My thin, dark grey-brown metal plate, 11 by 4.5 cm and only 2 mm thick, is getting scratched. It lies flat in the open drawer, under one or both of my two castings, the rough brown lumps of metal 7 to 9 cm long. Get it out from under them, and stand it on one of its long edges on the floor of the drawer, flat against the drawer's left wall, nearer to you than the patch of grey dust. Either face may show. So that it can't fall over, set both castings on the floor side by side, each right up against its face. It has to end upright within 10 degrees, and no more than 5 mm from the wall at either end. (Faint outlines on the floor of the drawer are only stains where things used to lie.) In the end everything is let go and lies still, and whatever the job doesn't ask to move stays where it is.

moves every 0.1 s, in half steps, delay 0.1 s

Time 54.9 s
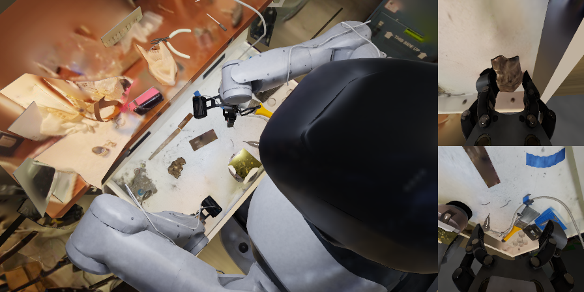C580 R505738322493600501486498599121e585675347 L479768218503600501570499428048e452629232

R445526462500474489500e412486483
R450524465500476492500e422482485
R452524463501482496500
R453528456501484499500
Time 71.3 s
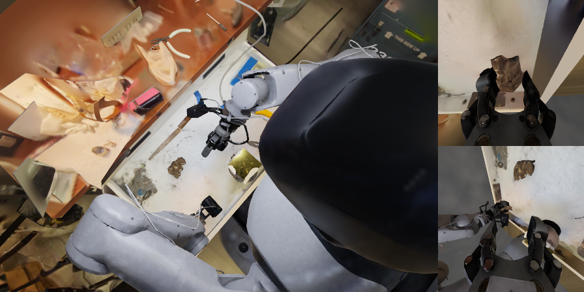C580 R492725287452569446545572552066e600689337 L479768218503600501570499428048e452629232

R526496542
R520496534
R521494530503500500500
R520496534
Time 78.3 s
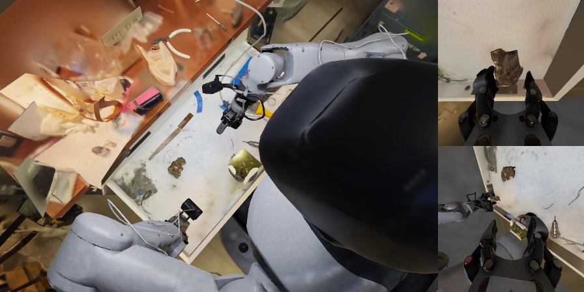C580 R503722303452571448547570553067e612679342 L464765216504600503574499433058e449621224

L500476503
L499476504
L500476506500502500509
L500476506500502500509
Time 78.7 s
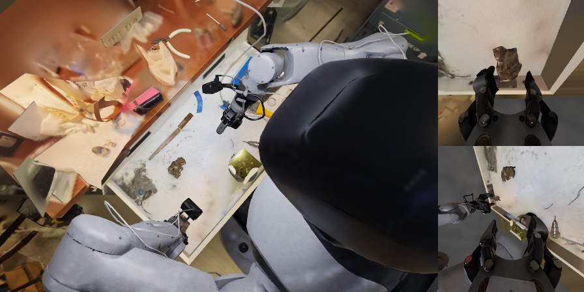C580 R503722303452571448547570553067e612679342 L465761216504600503574499433060e450617224

L500476506501500501514
L501476504501500501510
L500484503500500500506
L497494503
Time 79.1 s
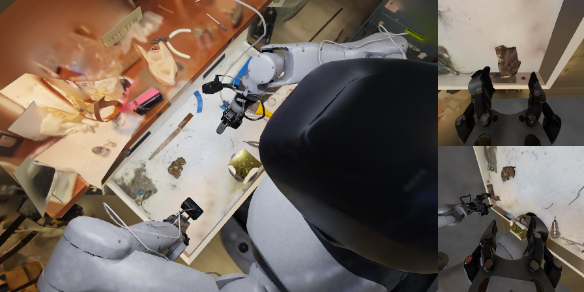C580 R503722303452571448547570553067e612679342 L465756217504600503574499432075e451612223

hold
hold
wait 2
L494502517500498503500e501500504
L485506555499496504500e503504508
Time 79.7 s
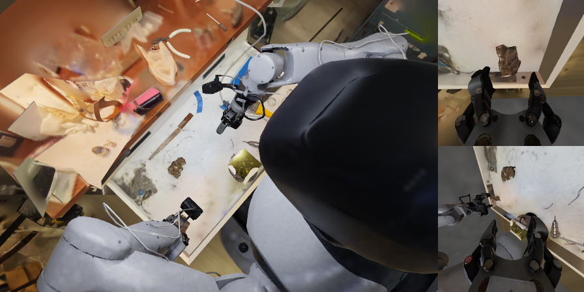C580 R503722303452571448547570553067e612679342 L465756217503600503574500433075e452612224

L480508602499494504500e503508514
L488504634501490501500e506510517
L503498633503490497500e504510516
L509494593503494497500e503508511
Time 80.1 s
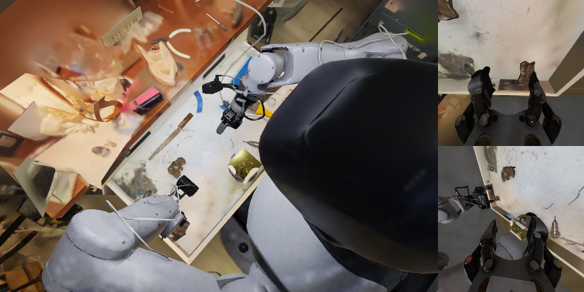C580 R503722303452571448547570553067e612679342 L462757236502600501578499438075e453613226

L506496542e501504504
L503500508
hold
hold
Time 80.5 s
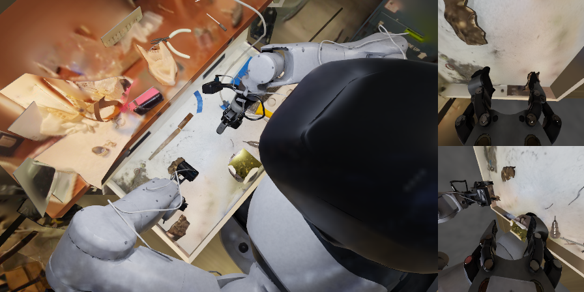C580 R503722303452571448547570553067e612679342 L463756245502600502579499439075e453614227

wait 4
L497504517e499506501
L492508559500498503500e496522507
L488508606501494504500e494540514
L493502632503490500500e497548517
L500496624503488497500e499548516
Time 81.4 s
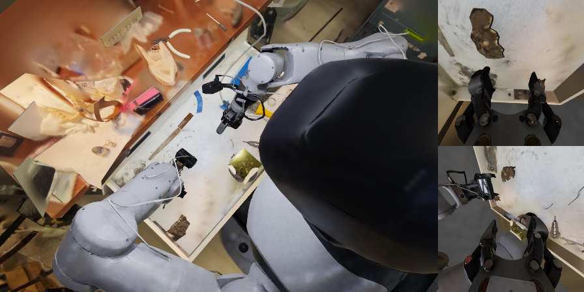C580 R503722304452571448547570553067e612679342 L461757258501600501581500441075e452619229

L503494588503490497500e499534510
L503498540e500516506
L501500507
hold
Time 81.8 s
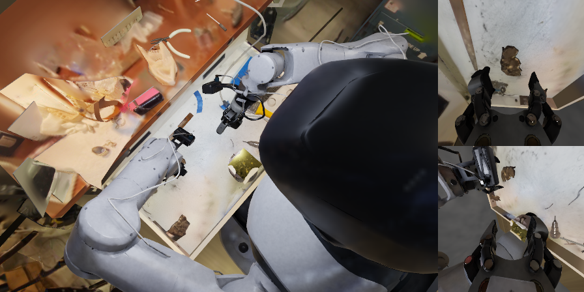C580 R503722304452571448547570553067e612679342 L461756272502600502584499446075e452625231

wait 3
L501510501500514500500
L503518503500528500500
L503524500499528501500
L501526499499524501500
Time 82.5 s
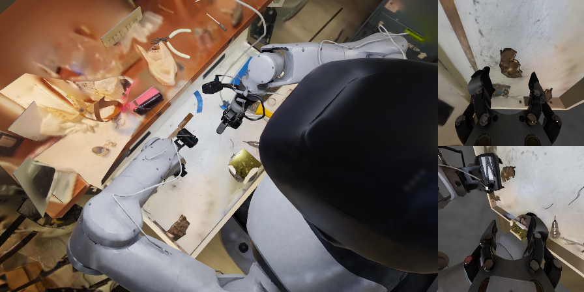C580 R503722304452571448547570553067e612679342 L461758273502600502577499436075e453626232

L501526499500514500500e516508527
L500524500e517508525
L496524499
L497524500
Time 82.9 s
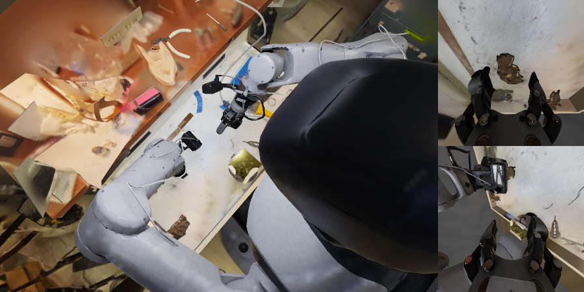C580 R503722304452571448547570553067e612679342 L462763273503600502571499430075e455628237

L500526497
L500524500e514514520
L500518500e517506523
L497512500
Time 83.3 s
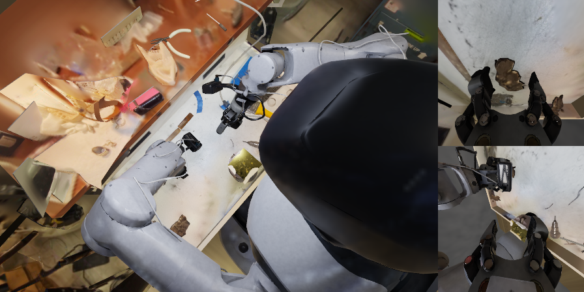C580 R503722304452571448547570553067e612679342 L462768272503600502571499430075e457631239

L496506501499500501460
L499502501500500500460
L500500500500500500460
L500500500500500500460
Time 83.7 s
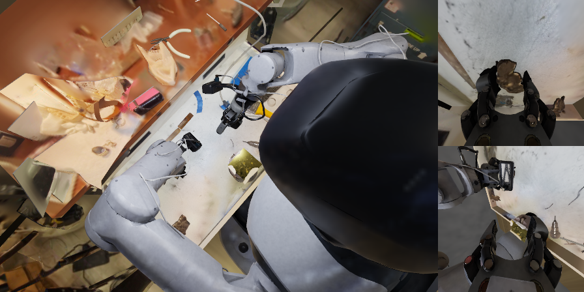C580 R503722304452571448547570553067e612679342 L461769273502600501571499430048e458631240

L500500500500500500460
L500500500500500500460
L500490500
L500480500
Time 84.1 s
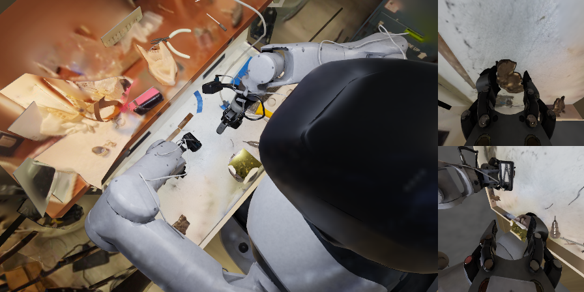C580 R503722304452571448547570553067e612679342 L461769272502600501571499430047e458631240

L500472500
L497470503501500501460e510466507
L497470503500500500461e513466510
L497472503500500500467
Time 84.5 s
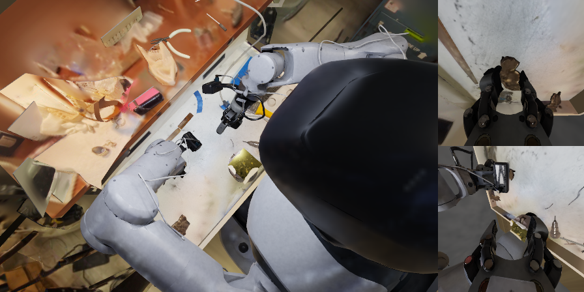C580 R503722304452571448547570553067e612679342 L462764272503600501571499430030e458626240

L497472500500500500475
L497472500501500501492
L497470503
L500500500
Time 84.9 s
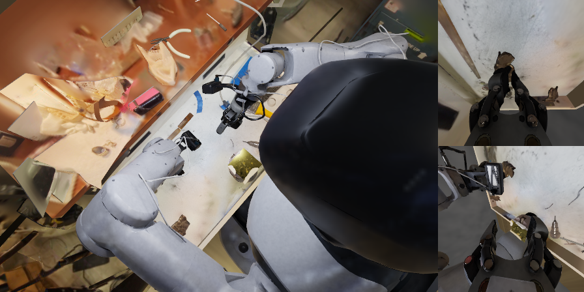C580 R503722304452571448547570553067e612679342 L462759272503600501571499430000e459622240

L500500500
hold
L499494501
hold
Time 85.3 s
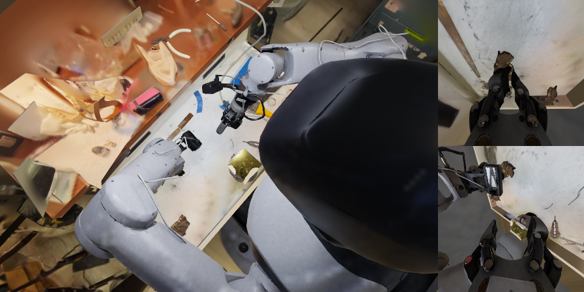C580 R503722304452571448547570553067e612679342 L462758272502600502571499430000e459621240

hold
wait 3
L500492500499500499540
L500484500499500499540
L499488501501500501540
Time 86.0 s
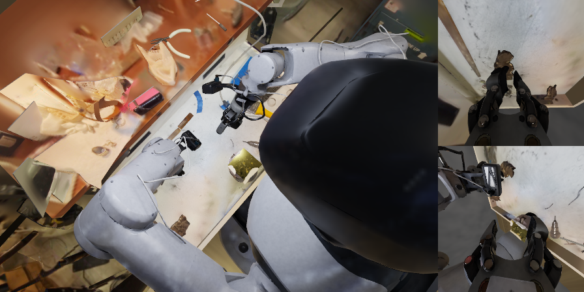C580 R503722304452571448547570553067e612679342 L462757272503600501571499430019e459620239

L500496500501500501540
L500500500500500500535
L499500501500500500521
L499500501500500500507
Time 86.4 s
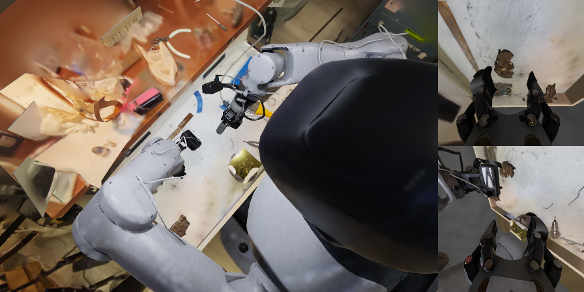C580 R503722304452571448547570553067e612679342 L462756272503600501571499430071e459619239

hold
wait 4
L496506501500516500500
L489512503500532500500
L487516501500536500500
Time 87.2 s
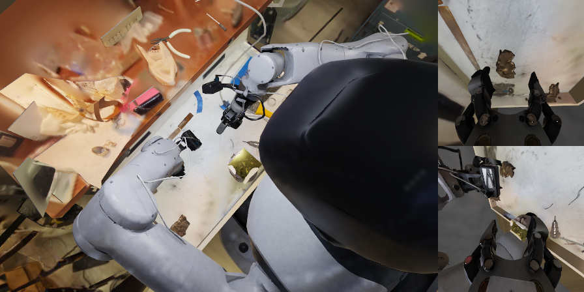C580 R503722304452571448547570553067e612679342 L461756273503600502565499424075e459619240

L487516501500536500500
L489516500500536500500
L489516500499534501500
L493522499499520501500
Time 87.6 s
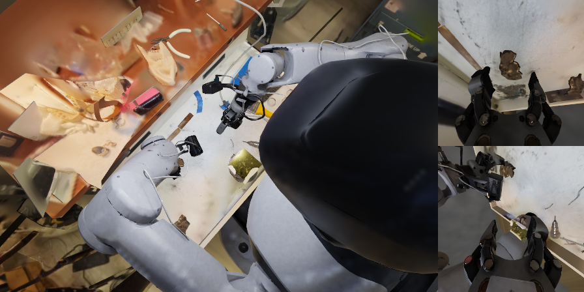C580 R503722304452571448547570553067e612679342 L458759274503600501543500410075e461621242

L496526499500506500500
L500528497
L501528499
L503530497e511522517
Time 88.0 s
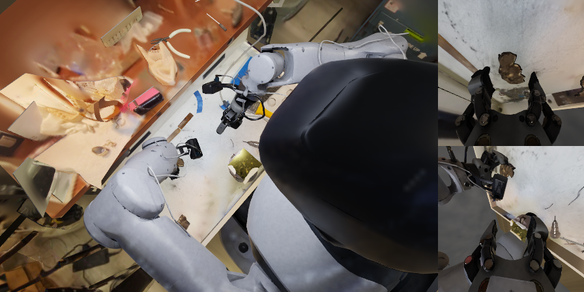C580 R503722304452571448547570553067e612679342 L457764274503600501538500408075e461625243

L503530497e513522518
L500520497
L500512497
L501506499500500500460
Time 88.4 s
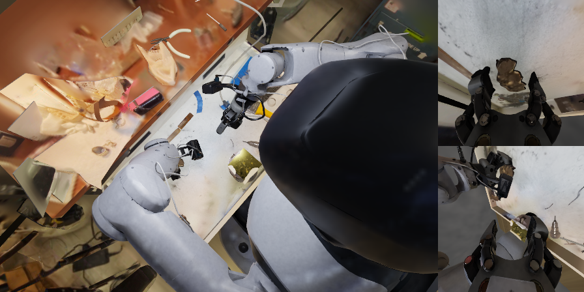C580 R503722304452571448547570553067e612679342 L457768274503600501538500407075e463629245

L501504499499500499460
L500502500500500500460
L500502500500500500460
L501502499500500500460
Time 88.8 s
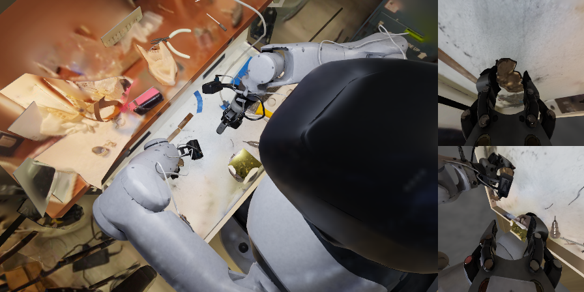C580 R503722304452571448547570553067e612679342 L457768274503600501538499407047e463629245

L501502499500500500460
L503492497
L503482497
L501474499
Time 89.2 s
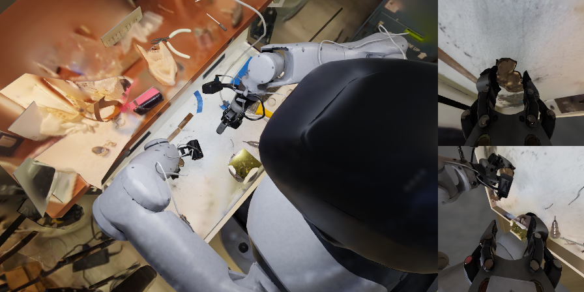C580 R503722304452571448547570553067e612679342 L458768274503600501538499407046e463628245

L497470503500500500460
L496468504500500500460e510470504
L497468503500500500460e511468503
L496470501
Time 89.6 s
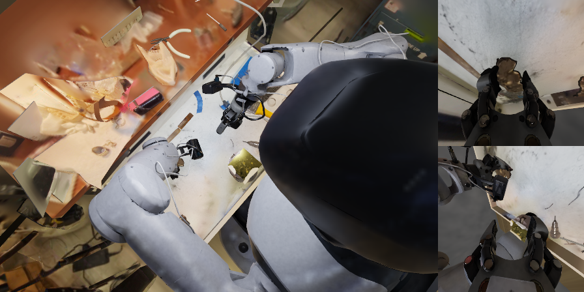C580 R503722304452571448547570553067e612679342 L458763273503600500538499407045e463623245

L499470501
L499470501
L499470504
L499480504
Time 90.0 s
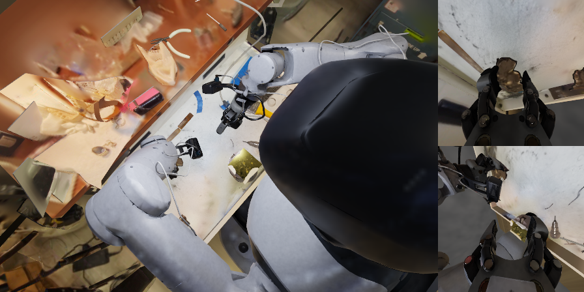C580 R503722304452571448547570553067e612679342 L457757273503600500538499407045e464619245

L499490504
hold
hold
hold
hold
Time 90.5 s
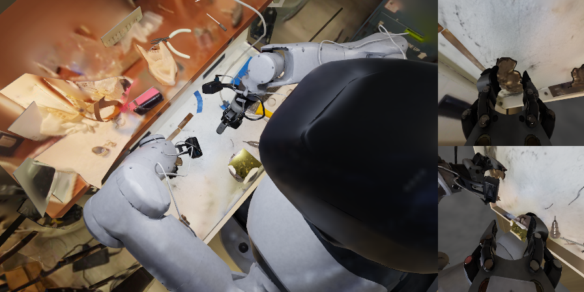C580 R503722304452571448547570553067e612679342 L457756273503600500538499407045e464617244

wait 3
L500502494e494500494
L494504480500494500490e482502482
L489508460499490499490e465506462
L489510441497486497490e449510444
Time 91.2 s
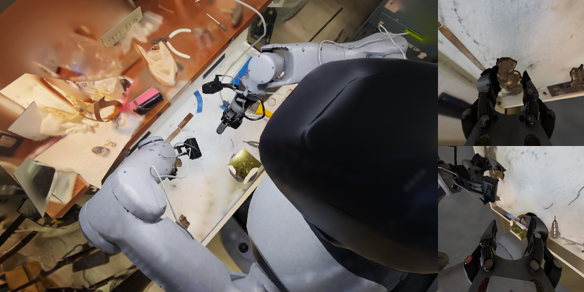C580 R503722304452571448547570553067e612679342 L456756271503600500540499408045e462617241

L490512428497480497490e442516425
L493512422499478496490e439520411
L497512418499476496490e442524397
L500508418500476497490e447526386
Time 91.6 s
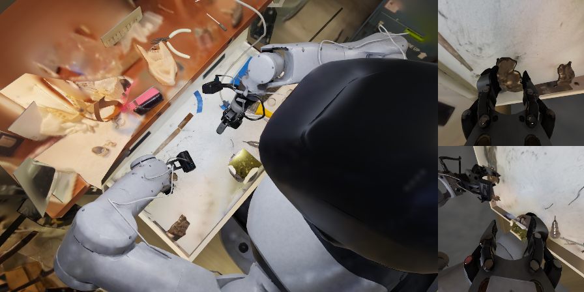C580 R503722304452571448547570553067e612679342 L454757257504600499552497415045e451620225

L503504421501476499490e459528380
L503502426501476499490e470528383
L504500434503476500461e481526388
L501498442501478501481e491524398
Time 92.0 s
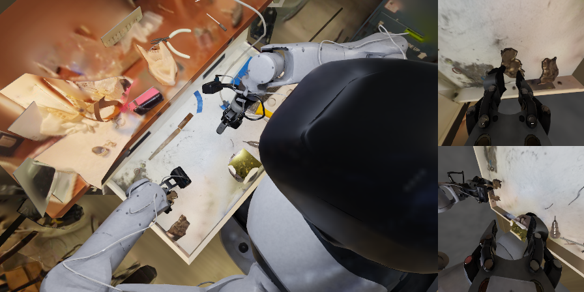C580 R503722304452571448547570553067e612679342 L453758241504600500565498424010e443625203

L503496452501482501500e498520414
L500500500500500500500
L500500500500500500500
hold
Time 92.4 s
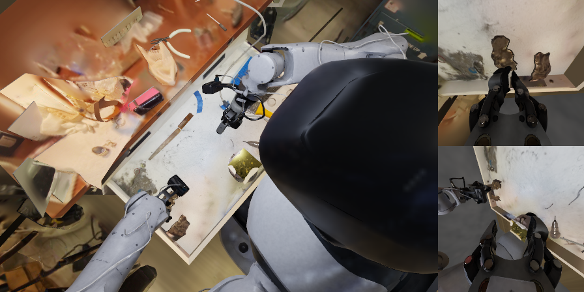C580 R503722304452571448547570553067e612679342 L453757236503600502571499429000e442628190

L500502489
L499500499
L499500499
L500502503499502501525
L501502507499504501525
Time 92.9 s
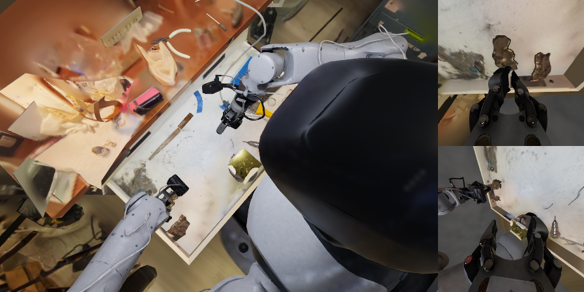C580 R503722304452571448547570553067e612679342 L453757235503600502572499430003e442628190

L501502510500504500518
L501504507
L504504507500502500526e501488530
L506502506500502500526e501484533
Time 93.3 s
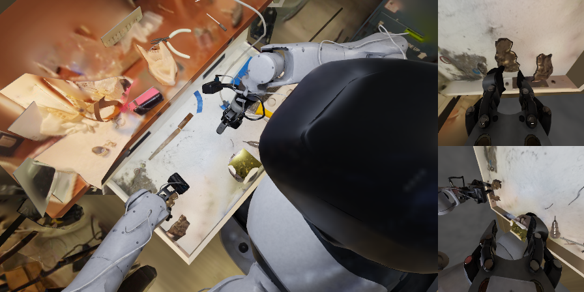C580 R503722304452571448547570553067e612679342 L453757237503600502570499429028e442628192

L499500504499504501516
L500502506
L501502507500502500500
L503502506
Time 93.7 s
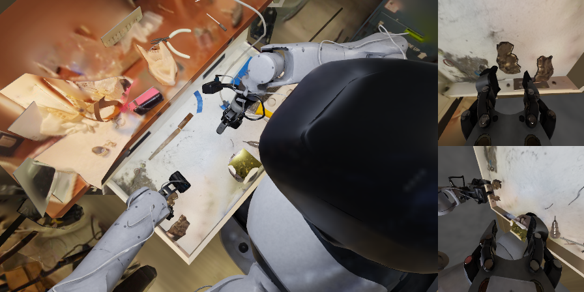C580 R503722304452571448547570553067e612679342 L453757238502600502569500428049e442626197

L503502503500502500525e503492523
L504502504499504501525e503490528
L500502506499504501516
L500502506
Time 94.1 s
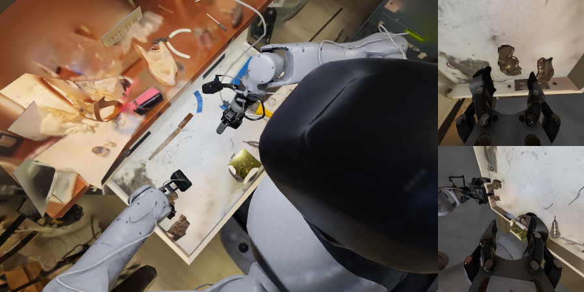C580 R503722304452571448547570553067e612679342 L454757240502600502568500426072e443625200

L500502506500502500500
L504502504
L504502501e503494517
Le503494514
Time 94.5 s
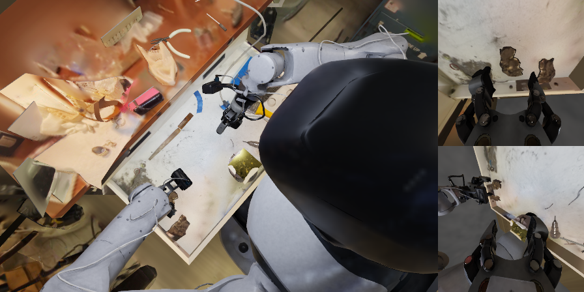C580 R503722304452571448547570553067e612679342 L454757241502600502567500426073e443624201

hold
hold
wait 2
L499512499
L497520500
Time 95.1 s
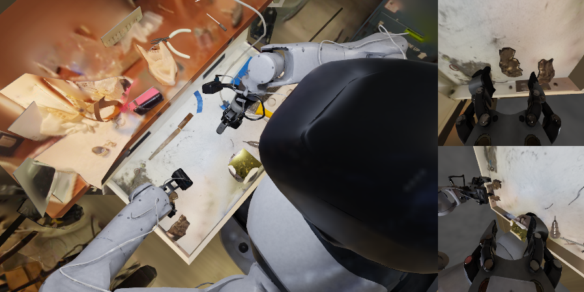C580 R503722304452571448547570553067e612679342 L454758241502600502567500426073e443624203

L500518497
L501516499
L500518500e503504525
L503518500e504504530
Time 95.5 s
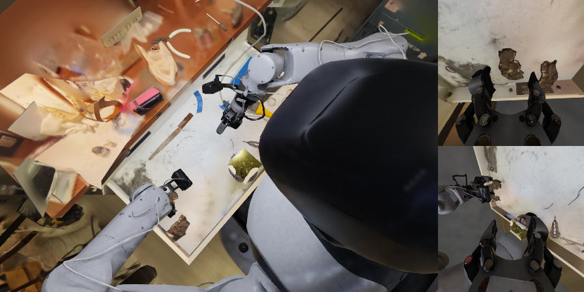C580 R503722304452571448547570553067e612679342 L454761241502600502567500426073e443626204

L500512497
L500512497
L501514499
L503514497e504504521
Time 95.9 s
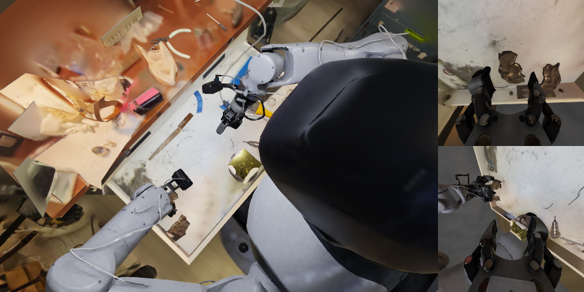C580 R503722304452571448547570553067e612679342 L454763241502600502567500426073e443627208

L501512499e506500525
L500510497
L497508500
L501510499
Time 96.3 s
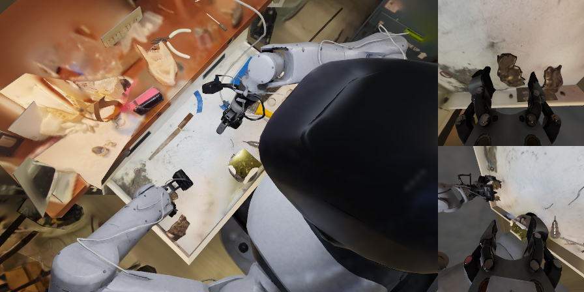C580 R503722304452571448547570553067e612679342 L454765241502600502567500425073e444627211

L501510499
L503510500e506500523
L501510501e507498527
L499508499
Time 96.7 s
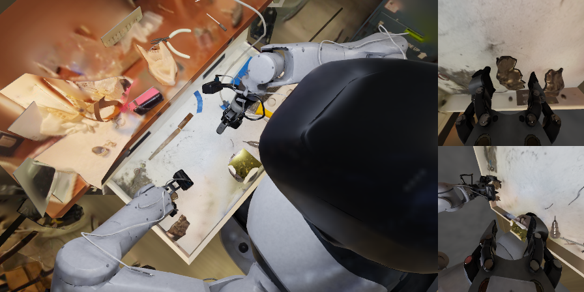C580 R503722304452571448547570553067e612679342 L454767241503600502567500426073e444628213

L497506500
L501508499
L503510497
L501506499499500499460e504500516
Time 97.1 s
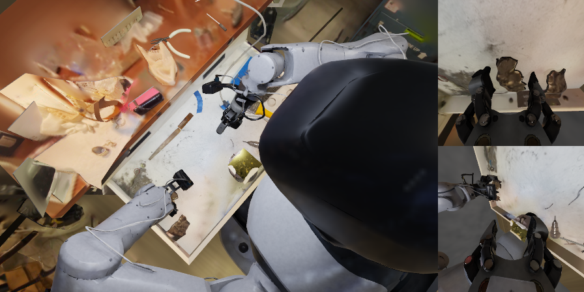C580 R503722304452571448547570553067e612679342 L454769241502600502567500426073e445628216

L501502499499500499460e504498516
L499500501500502500460
L499500501501500501460
L499500501501500501460
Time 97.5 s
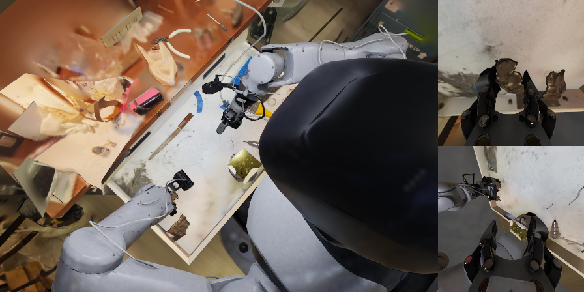C580 R503722304452571448547570553067e612679342 L454769241503600501567499425048e445629217

L501500499500500500460
L501498499
L501494499
L500496500
hold
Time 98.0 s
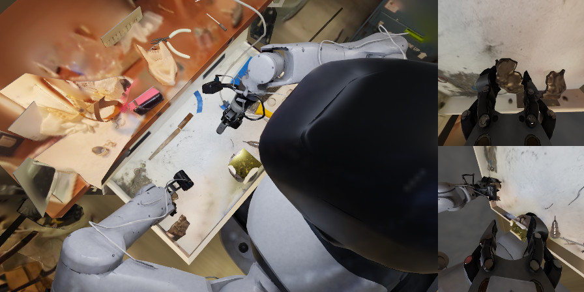C580 R503722304452571448547570553067e612679342 L454769241502600502567500425048e445628217

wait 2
L497500492500498500490
L497498483500494500490
L499498479500492500490
L500498480500494500490
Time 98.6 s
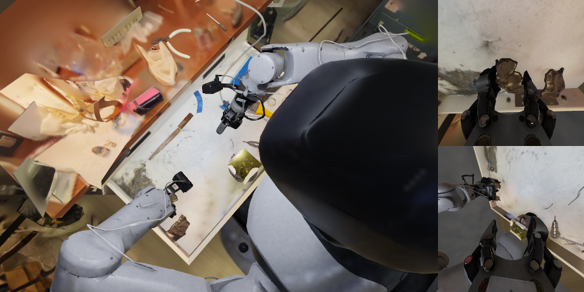C580 R503722304452571448547570553067e612679342 L454769238502600501568499427048e445628216

L499500479500494500490e501492501
L499500479500492500490e503492503
L499498479499494501490
L499498479500494500490
